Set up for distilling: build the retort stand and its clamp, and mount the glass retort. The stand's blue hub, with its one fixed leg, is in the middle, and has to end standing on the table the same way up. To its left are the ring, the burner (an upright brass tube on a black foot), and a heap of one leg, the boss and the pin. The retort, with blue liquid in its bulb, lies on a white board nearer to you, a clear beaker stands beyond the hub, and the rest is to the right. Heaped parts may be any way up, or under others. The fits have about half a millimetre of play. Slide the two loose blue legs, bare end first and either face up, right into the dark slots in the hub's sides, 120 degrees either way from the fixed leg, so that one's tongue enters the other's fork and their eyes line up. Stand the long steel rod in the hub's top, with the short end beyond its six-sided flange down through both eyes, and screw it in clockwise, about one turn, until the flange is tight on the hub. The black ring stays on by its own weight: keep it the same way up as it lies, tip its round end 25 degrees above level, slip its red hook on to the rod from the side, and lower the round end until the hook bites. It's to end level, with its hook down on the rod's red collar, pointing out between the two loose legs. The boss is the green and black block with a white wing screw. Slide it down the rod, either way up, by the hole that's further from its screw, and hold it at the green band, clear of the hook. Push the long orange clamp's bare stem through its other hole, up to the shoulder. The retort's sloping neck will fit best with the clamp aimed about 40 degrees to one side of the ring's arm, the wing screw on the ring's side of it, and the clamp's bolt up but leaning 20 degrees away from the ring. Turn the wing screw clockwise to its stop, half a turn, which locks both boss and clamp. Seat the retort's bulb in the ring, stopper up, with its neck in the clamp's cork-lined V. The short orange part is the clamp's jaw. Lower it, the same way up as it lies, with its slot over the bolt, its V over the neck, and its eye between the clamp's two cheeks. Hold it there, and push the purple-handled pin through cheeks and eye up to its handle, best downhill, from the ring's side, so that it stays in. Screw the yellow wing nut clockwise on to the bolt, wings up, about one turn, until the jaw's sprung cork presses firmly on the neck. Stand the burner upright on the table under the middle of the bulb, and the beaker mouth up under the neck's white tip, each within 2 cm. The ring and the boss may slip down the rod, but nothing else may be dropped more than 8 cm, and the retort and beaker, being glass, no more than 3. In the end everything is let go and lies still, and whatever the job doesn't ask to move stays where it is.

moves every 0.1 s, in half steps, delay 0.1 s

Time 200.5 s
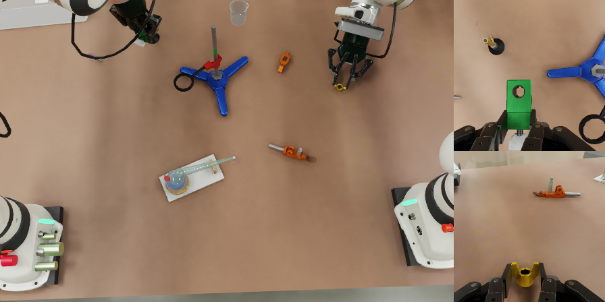C570 R580765399473554421405497531037e649647378 L441720412506600503591496458030e378605317

L535446505499552494490
L535446505499552494490
L533446504500554496490
L533446504502554494490
L536446504502554494490
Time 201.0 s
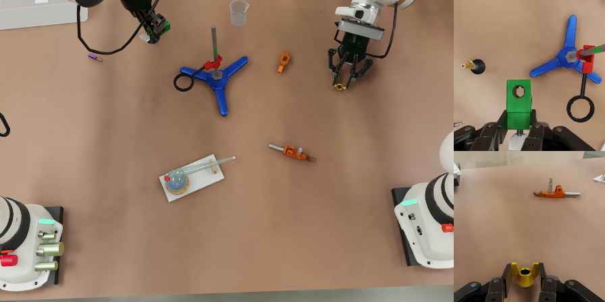C570 R580765399472554421405497531037e650648378 L448714411511599501571493430030e379604316

L536444504502552494490
L541440502503552492490
L546438503503552492490
L547438501503552492490
L546440503504552493490
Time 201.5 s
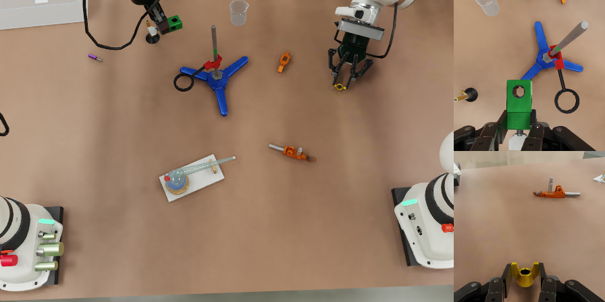C570 R580765399472554421405497531037e650648378 L455708410516599500546493412030e379604316

L543446504504552493490
L539450506504552493490
L536458506505552492490
L534462510505552492490
L534468510505550492490
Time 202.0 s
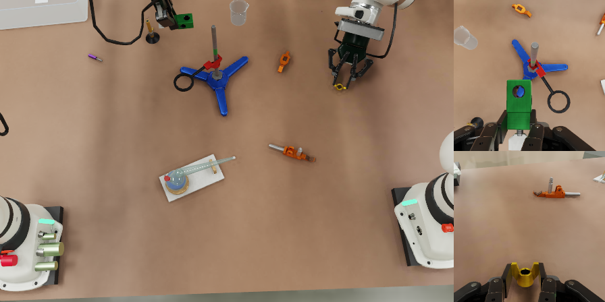C570 R580765399472554421405497531037e650648378 L463701408521598499514496401030e379604316

L534474510504546493490
L527478513503534495490
L525484513499520497490
L524486515498510499490
L524488515
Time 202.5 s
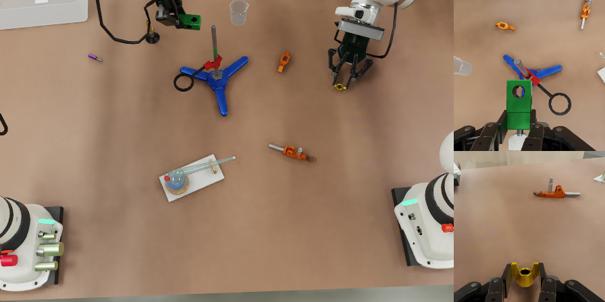C570 R580765399472554421405497531037e650648378 L468699408525597498488501401030e380605317

L525488513
L525488513
L524488515
L519488515
L514488516
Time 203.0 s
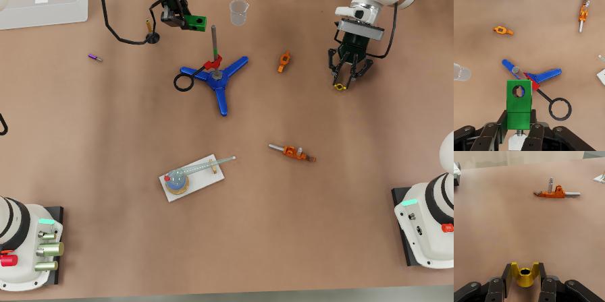C570 R580765399472554421405497531037e650648378 L471699407525597498486501401030e381606318

L509486515
L508486517
L506486516
L506486516
L504490512
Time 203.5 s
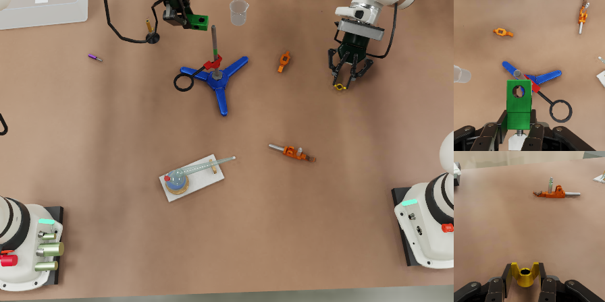C570 R580765399472554421405497531037e650648378 L472698408525597497485501401030e382606319

L499494509
L497498505
L496500502
hold
hold
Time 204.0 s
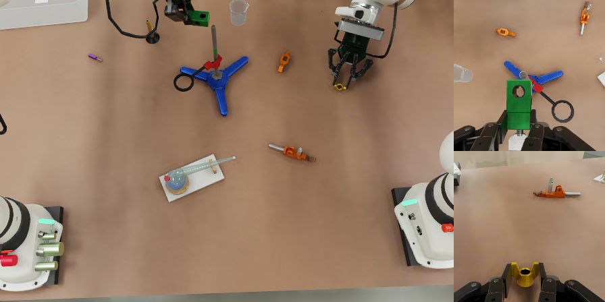C570 R580765399472554421405497531037e650648378 L473697409525597497486500401030e382607321

hold
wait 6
R500502500500500500518 L510502495
R500502500500500500518 L523502493
R500502500500500500518 L530504493
R497498501500502500510 L535506496
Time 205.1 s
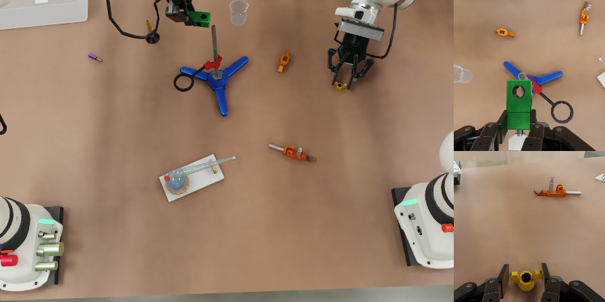C570 R580766399473554421405497530049e650648378 L474698408524597496486500401030e383607321

R498492503 L533508500
R500488507 L531510503502500497490
R501486506 L525512506
R501488503 L520512510
R504470509 L519508512
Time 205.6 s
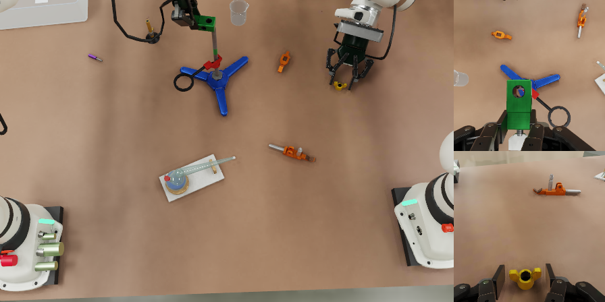C570 R580767399472554421405497531055e650649378 L477699407524597495486499401030e383608321

R506452516 L519506512
R506434513499500487500 L519504512
R506424506500502474500 L517502511
R498422492501504461500 L515502510
R495422478502504452500 L510502506
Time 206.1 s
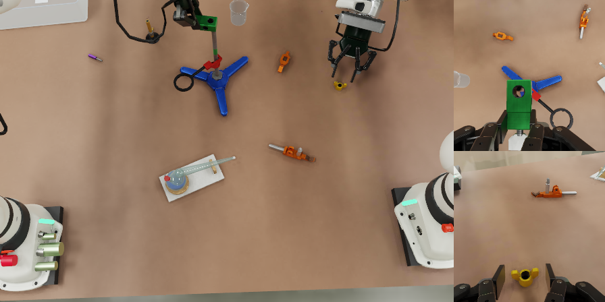C570 R581761402473556422405500532055e650646377 L478699407525597496486500401030e384608322

R492428464505504447500 L504500505
R493432455507506445500 L501500503
R496442450509508444500
R501450451514510445500
R500460448517512447500
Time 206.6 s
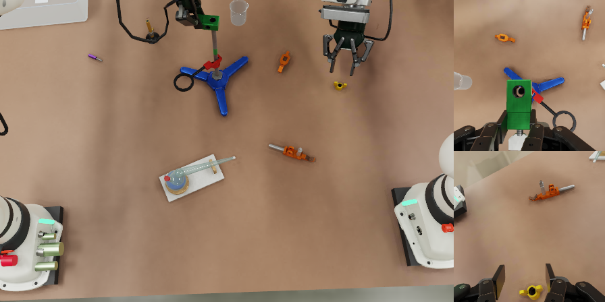C570 R577749400488564424411527537055e641633372 L479700408525597497486501401030e384608322

R500468448520514446500
R498476444526516448500
R497480441528516449500
R495484437533518452500
R492486434534518453500
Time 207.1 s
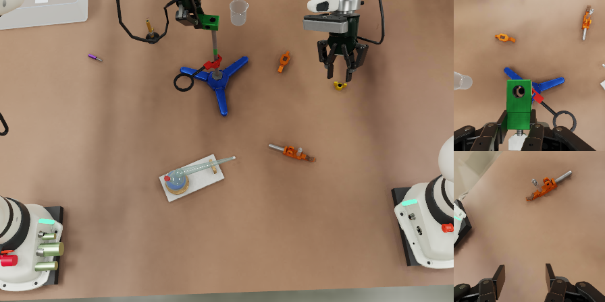C570 R573743391505574432430551550055e631620362 L479700408525597497486501401030e385608322

R490490427537522457500
R486492422539522461500
R486496422541526465500
R486496422542528467500
R486496422543530470500
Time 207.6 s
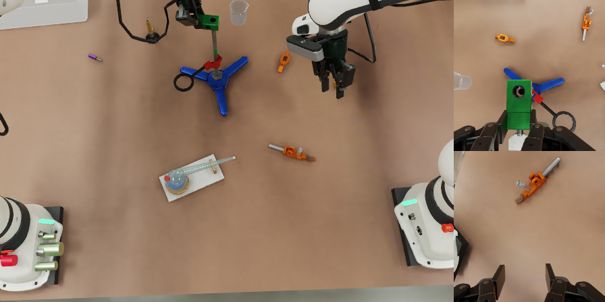C570 R568742380516582446449554567055e623610350 L479700408526597497486501401030e385608322

R484494424545532474500
R481496422546534480500
R479496418546536484500
R479500421545538488500
R482504424546540491500
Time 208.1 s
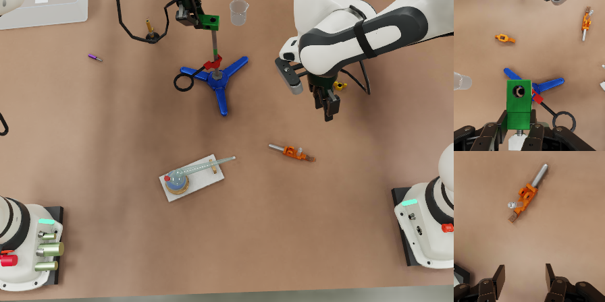C570 R560743364520591465475540588055e615601330 L479700408526597497486501401030e384608322

R485512434545542496500
R488518440545542500500
R492524450542544505500
R494530458540544509500
R496534469534542510500
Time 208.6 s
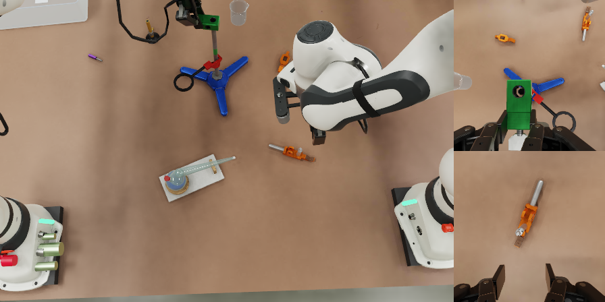C570 R554746351514598483500517598055e612598311 L479700408526597497486501401030e384608322

R497534475529536511500
R497532482521530511500
R497526486515524510500
R496522488511520509500
R495520490509516508500
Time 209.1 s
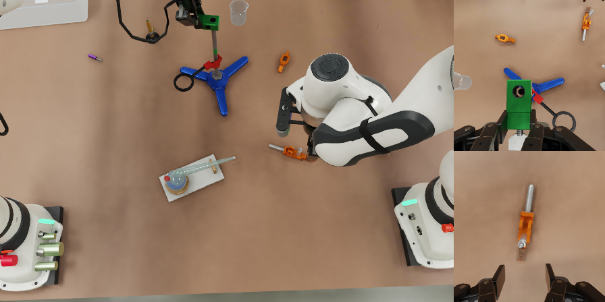C570 R554752347507600495518504598055e611598304 L479700408526597497486501401030e384608322

R493518489506514509500
R492520486505512508500
R492520486505512508500
R492522486502512508500
R493518489501508506500
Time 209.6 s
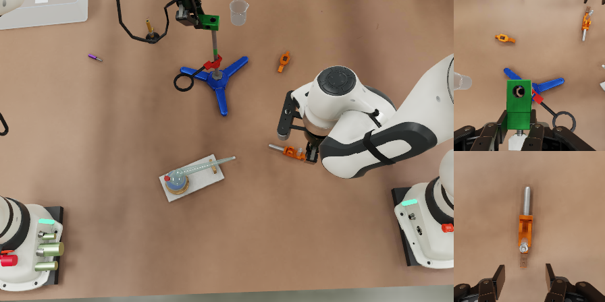C570 R553754345502600500527499596055e611598304 L479700408526597497486501401030e384608322

R495512492
R494508494
R495506497
R495504497
R495504497
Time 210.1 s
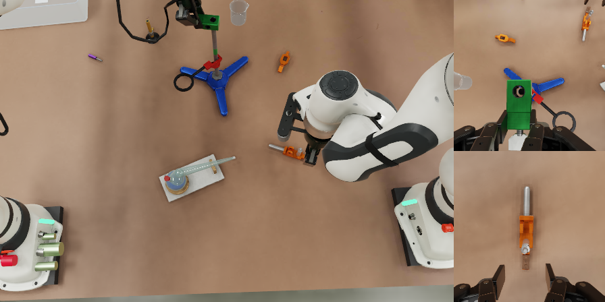C570 R553756344501600501530499595055e610598305 L479700408526597497486501401030e384608322

R496504495
R498504496
hold
hold
hold
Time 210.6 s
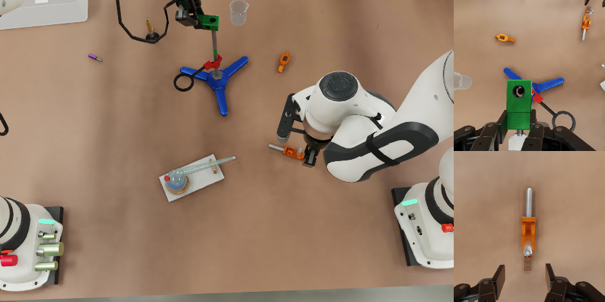C570 R552757344500600500530500595055e610598307 L479700408526597497486501401030e384608322

hold
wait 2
R494508506500500500492 L500504500
R487516509500502500492 L500506500
R477524509499506502495 L500508500
R468528506493508503500 L502510501
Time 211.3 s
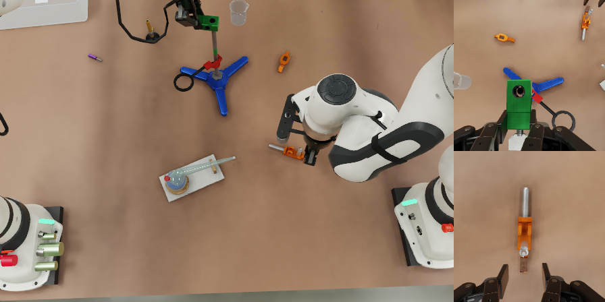C570 R552758345501600504529496596046e610599311 L479700408525597497486501401030e384608322

R459530505490510505500 L502514504
R457530504488510504500 L502518504
R466534502492508502500 L502522504
R476534501496504500500 L502526504
R485528502 L502528504
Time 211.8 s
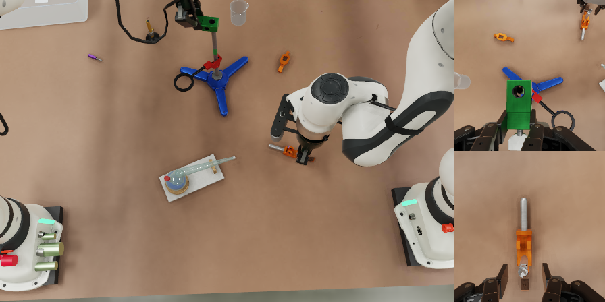C570 R548763346499600501533499594047e612602331 L478701408525597497486500401030e384608322

R488524504 L502530504
R490520508 L504528505
R492520509 L504528505
R494518510 L506528506
R494518510 L506530506
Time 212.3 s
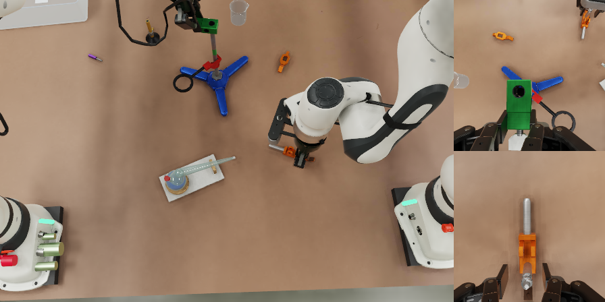C570 R547767345499600500533500594047e609605337 L478702407525597497486500401030e384608322

R494516510 L507532507
R492512512 L507528507
R492508512 L507524507
R492504512 L507520507
R492502512 L509516508
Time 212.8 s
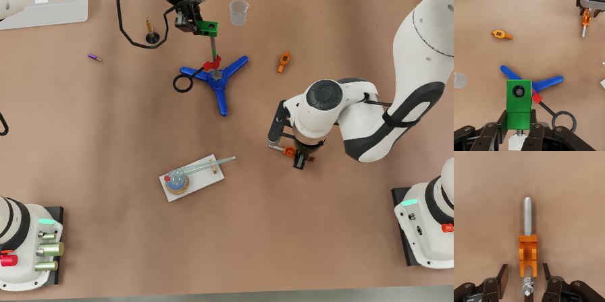C570 R547769345499600500533501594047e608607340 L478704407525597497486500401030e385609323

R494502513 L509516508
R495502511 L509516508
R497502508501500498460 L507514507
R500502504499500497460 L507510504
R503502502499500497460 L503504502
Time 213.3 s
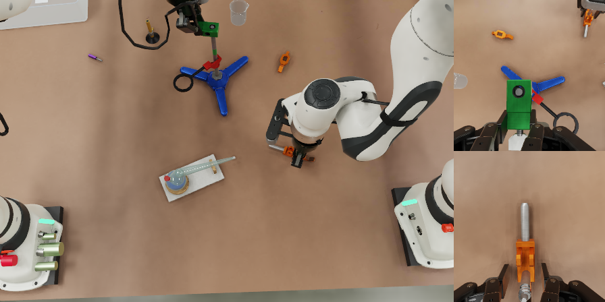C570 R546769346499600500534500594038e607607340 L478706408526597497486501401030e385609323

R504502500499500497467
R504500500499500497477
R504500500499500497478
R504500500499500497478
R504500500499500497478
R504500500
R504500500
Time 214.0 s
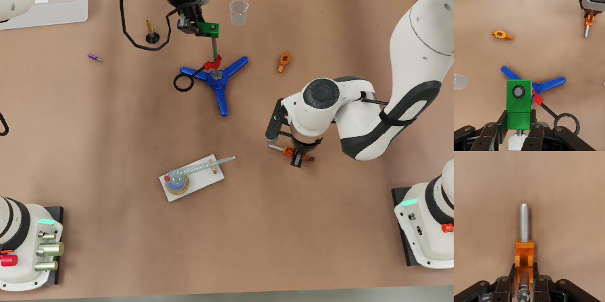C570 R546769346499600500534500594022e607607340 L479707408526597497486501401030e385609324

R506500499
R506500499
R504500498
R504500498
R506500499
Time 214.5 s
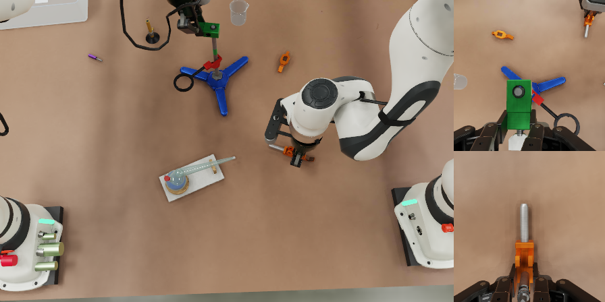C570 R546769346500600500534500594022e607607340 L479707408526597497486501401030e385609324

R503500499
R503500499
hold
hold
hold
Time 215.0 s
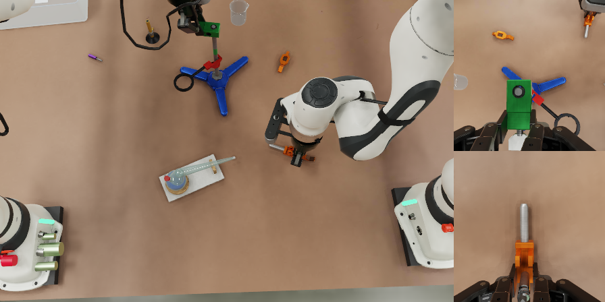C570 R546769347500600500534500594022e607607340 L479706408526597497486501401030e385609324

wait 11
R501482498 L498502499501500503490
R502462497 L497504498501500506490
R501444503 L497510498
R500430514506498502490 L498516499
R502442523512498500490 L499528497
R507460526514498500490 L499538497
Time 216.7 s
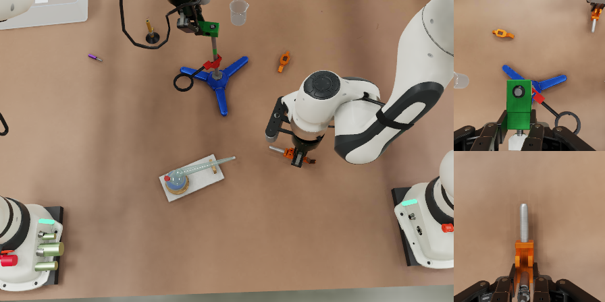C570 R546764343499600494535506594022e611604336 L479706408524597498485502401030e385609324

R508478524514498497490 L499548497
R502484520510498499490 L501554498
R495486518507498500490 L503558499
R491488518507498500490 L502558501
R492488516507500500490 L503554499
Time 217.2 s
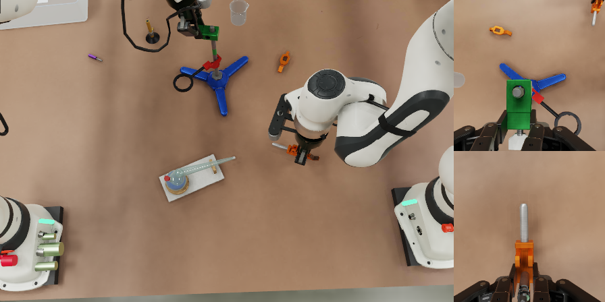C570 R548761345500600497534502594022e612602329 L478710408523597497485500401031e386610325

R492490512 L504550500
R491494506 L503548499
R493496503 L503548499
R494498498 L503544499
R495500497 L503544499
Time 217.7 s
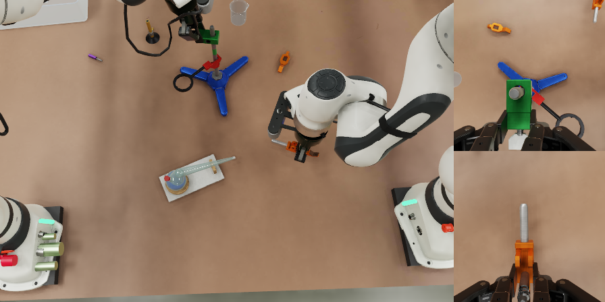C570 R547760347500600501533500594022e612601327 L478714408523597497486500401031e387611326

R495502497 L503542499
R497502498 L503538499
L503536499
L501532498
L501532498
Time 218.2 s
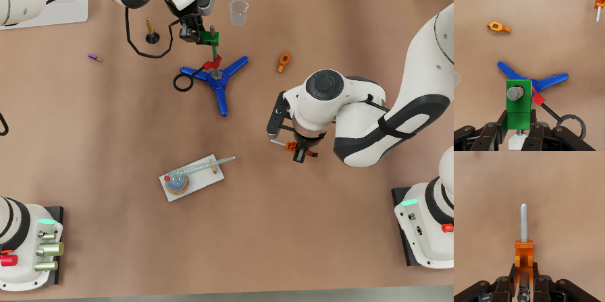C570 R546759346500600501534499594022e612601327 L478716408523597497486500401031e387611327

L501532498
L501530498
L501528498
R498502496 L503518499
R498502496 L502506501
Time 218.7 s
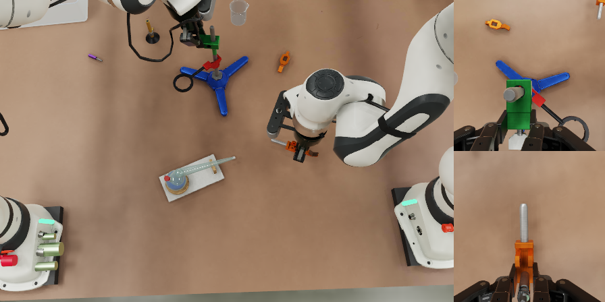C570 R547760347500600501534499594022e612601327 L478719408523597497486501401031e387612327

hold
hold
L498502499
L498506499
L498512499
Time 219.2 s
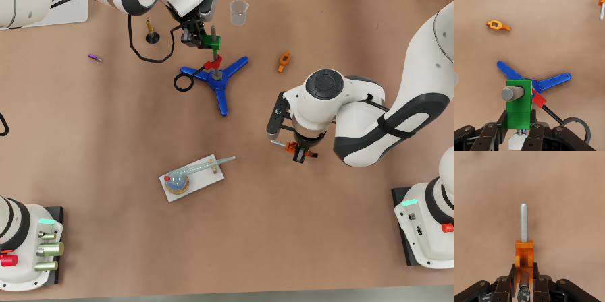C570 R546760346500600500534500594022e612601327 L479720408524597498486501401031e388612328

L498516499
L498524499
L498532499
L499536502
L500536500
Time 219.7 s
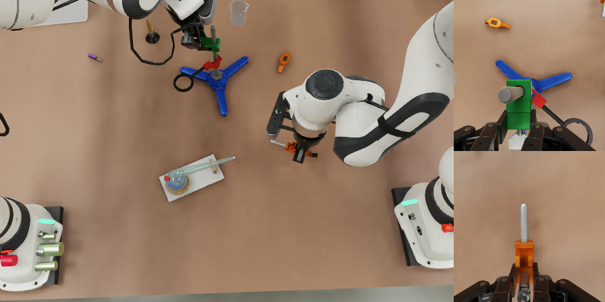C570 R546760346500600500534500594022e612601328 L479722408524597498486502401031e388613328

L500536500
L500536500
L498536499
L498540499
L498540499
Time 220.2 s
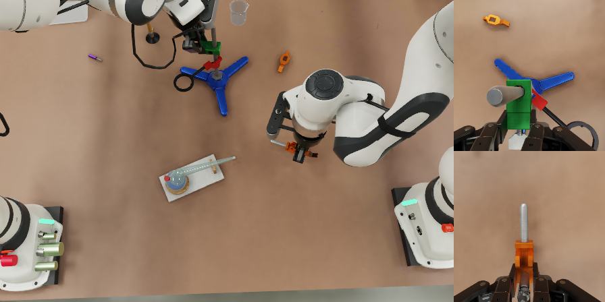C570 R546760346500600500534500594022e612601328 L479726408524597499487502401031e389614329

L498542499
L498546499
L498550499
L498548499
L498552499
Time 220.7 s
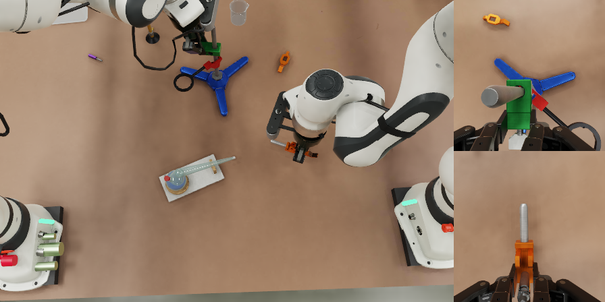C570 R546760346500600500534500594022e612601328 L479727408524597499487503401031e389614330

L498556499
L498554499
L498554499
L498554499
L498554499
L498554499
L498554499
L498554499
L498554499
L498554499
L498554499
L498554499
L498554499
L498554499
L500500500500500500490
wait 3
L500500500500500500515
L500500500500500500515
L500500500500500500515
L503496502501500498508
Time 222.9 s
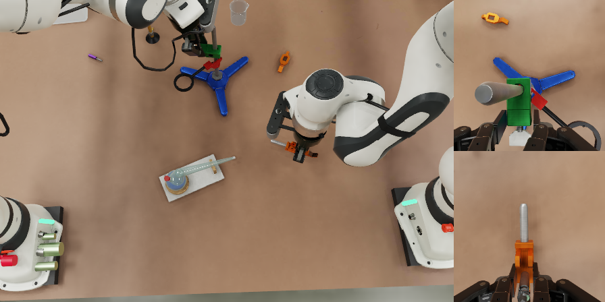C570 R546760346500600500534500594022e612601328 L478729408523597499486502401042e389614330

L507490507
L508488510
L507488507
L506488506
L505490503
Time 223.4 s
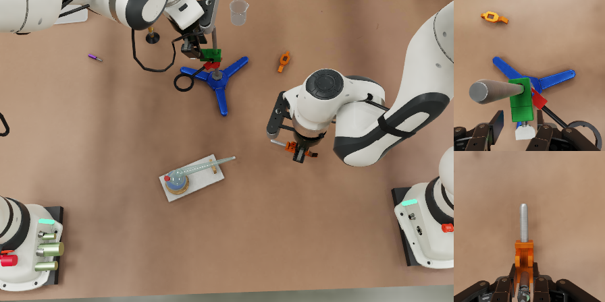C570 R546760346500600500534500594022e612601328 L478729408524597500486503401045e389614330

L503492502
L502496501
hold
hold
hold
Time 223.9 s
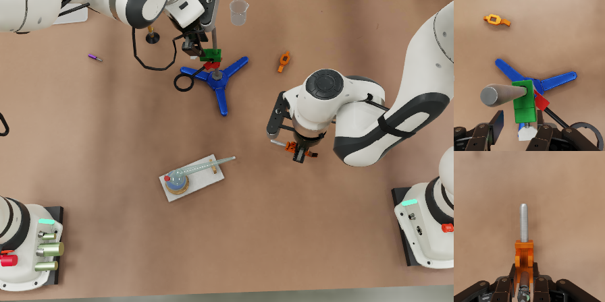C570 R546760346500600500534500594022e612601328 L479728409524597500486504401045e389614330

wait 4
L479494499
L460488503
L441488503494494501500
L428490497490488501500
L442494487483476501500
L461498483477466499500
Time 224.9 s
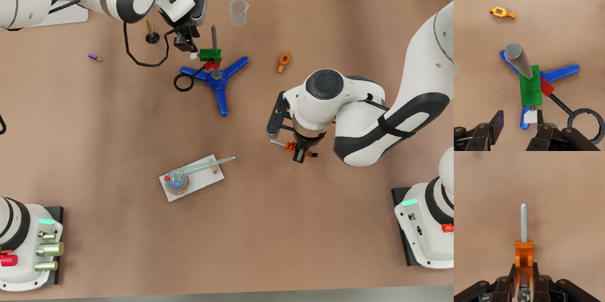C570 R546760346500600500534500594022e612601328 L473727411525597500489503401045e387613329

L478500479473458502500
L488502481471454501500
L491500485470452502500
L492500490468450501500
L493498496467450503500
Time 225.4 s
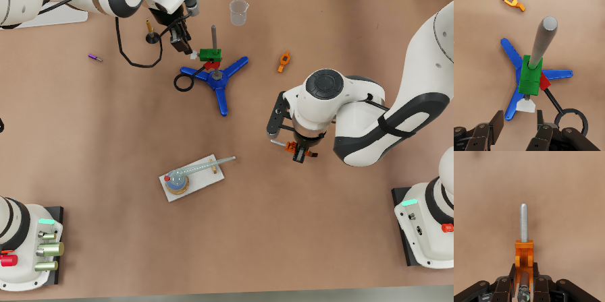C570 R546760346500600500534500594022e612601328 L469727409526596491514487402045e385612329

L496500500467450503500
L499502502467450503500
L502504501467448503500
L503508502467448503500
L503508502467450503500
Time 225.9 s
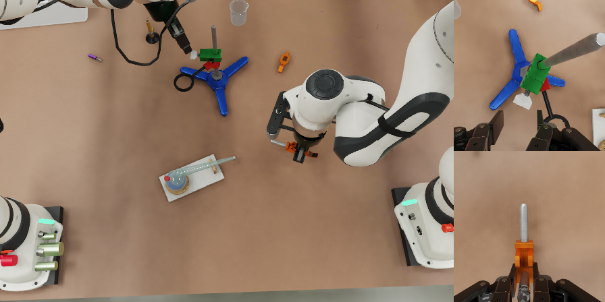C570 R546760346500600500534500594022e612601328 L467726408530594483543471414045e384612330

L502508504467450503500
L502508504465450504500
L501506506465450504500
L501506506465452504500
L503506507465452504500
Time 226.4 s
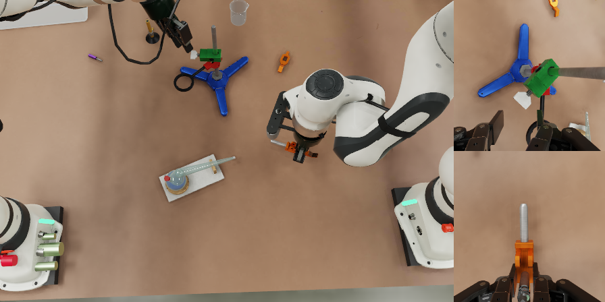C570 R546760346500600500534500594022e612601328 L467726407534591476564459435045e384614332

L504508505463452505500
L504508505463452505500
L502508504463452505500
L502506504463452505500
L502506504463452505500
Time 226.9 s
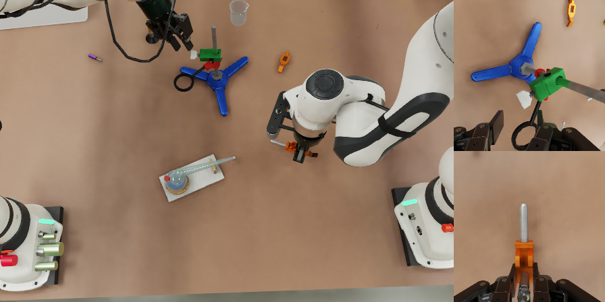C570 R546760346500600500534500594022e612601328 L466727407541585468580449468045e384615334

L502506504463454505500
L501506506462454507500
L501506506462454507500
L501506506462454507500
L501506506461454506500
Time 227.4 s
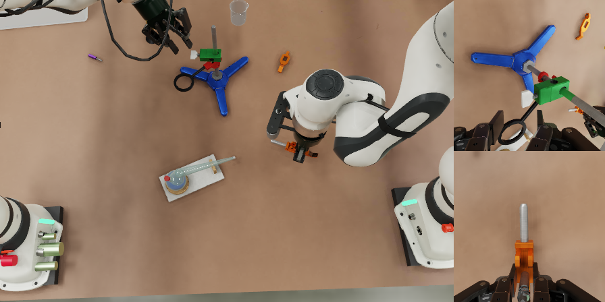C570 R546760346500600500534500594022e612601327 L466727406549580464586449503045e383616336

L501508506461456506500
L500508504461456506500
L500508504460456508500
L501508503458456506500
L499508502458458506500
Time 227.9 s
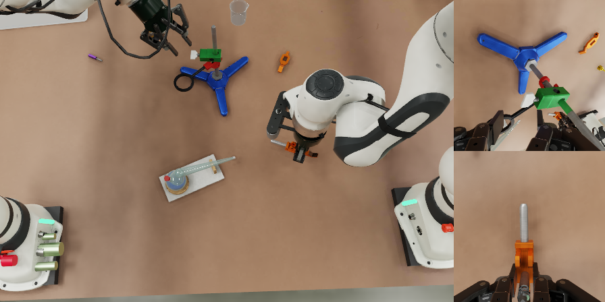C570 R546760346500600500534500594022e612601327 L466727407556574462583455533045e382617338

L499508502458458506500
L496510502458458506500
L496510500458458506500
L494510498456460505500
L493512496456460505500
